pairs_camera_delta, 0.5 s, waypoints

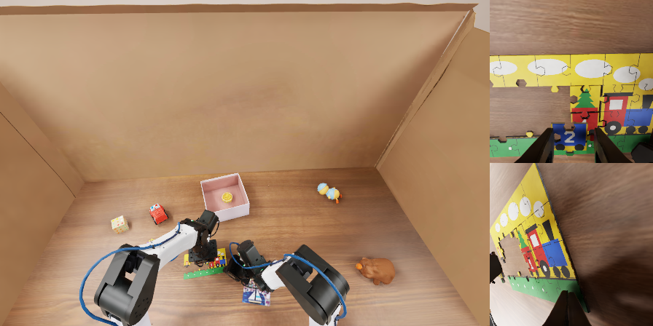R -72 411 851, -69 32 65, 65 67 35, 2. L -145 372 855, 6 68 73, 98 -16 8, 28. Camera 909, -1 -70 -72

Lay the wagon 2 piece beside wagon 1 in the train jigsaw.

R: position x=+2 y=+3 z=+2 rotation rx=-0.3 ry=+0.9 rz=-0.5 grip=+1 | L: position x=-7 y=+22 z=+7 rotation rx=-2.4 ry=-1.9 rz=+2.0 grip=-1
